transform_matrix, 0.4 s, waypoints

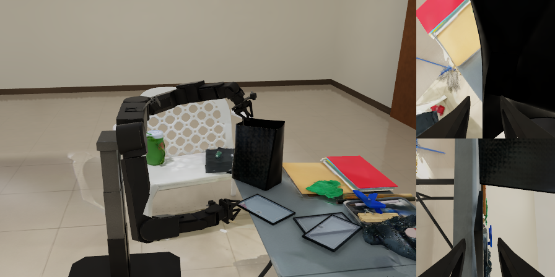R 574 -91 9, 85 52 0, 0 0 100, 40. L 677 229 339, 53 -18 -83, -59 -78 -21, 38. Base. Camera 270 -1754 958, 9 93 -34, 100 -10 0
right matrix: -0.525 -0.001 0.851 0.574 0.851 0.001 0.525 -0.091 -0.001 1.000 0.000 0.009; gripper: 0.040
left matrix: 0.610 -0.589 0.531 0.677 -0.598 -0.781 -0.180 0.229 0.521 -0.208 -0.828 0.339; gripper: 0.038
base: 0.000 0.000 0.000

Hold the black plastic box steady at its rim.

right matrix: -0.523 -0.001 0.852 0.583 0.852 0.000 0.523 -0.086 -0.001 1.000 0.001 0.007
left matrix: 0.611 -0.580 0.538 0.682 -0.588 -0.788 -0.182 0.232 0.530 -0.205 -0.823 0.338
